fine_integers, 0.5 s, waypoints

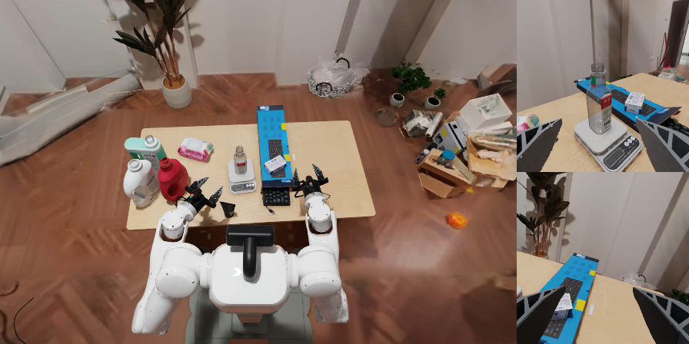R 464 -226 255, 97 13 -20, 18 -95 24, 72. L 408 160 220, 83 -52 -20, -54 -84 -3, 71. Camera -179 -6 1351, 50 -2 -87, 0 -100 2
46353,-22585,25529,23384,4569,19328,7202,40802,16032,21988,21146,-6482,17360,7051

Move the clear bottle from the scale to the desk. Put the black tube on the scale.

51529,-2628,25976,27492,6027,17526,7182,30224,14705,11487,23466,-8092,13332,6996
